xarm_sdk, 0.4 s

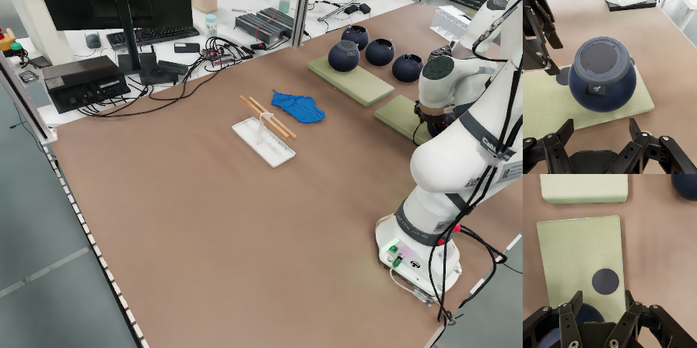R 260 -36 103, 1 0 -100, -2 -100 0, 74. L 181 116 97, -10 -58 -81, -99 17 0, 88. Camera -35 1135 764, 46 -46 -76, -63 -77 9
right.set_servo_cartesian([260.0, -35.5, 103.2, 179.9, -0.5, -1.0])
right.set_gripper_position(709)
left.set_servo_cartesian([180.9, 116.4, 96.9, 179.9, -35.8, -99.5])
left.set_gripper_position(850)

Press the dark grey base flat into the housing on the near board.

right.set_servo_cartesian([218.1, -56.0, 187.1, 180.0, -0.2, 30.8])
right.set_gripper_position(114)
left.set_servo_cartesian([180.9, 116.4, 96.9, 179.8, -35.9, -99.5])
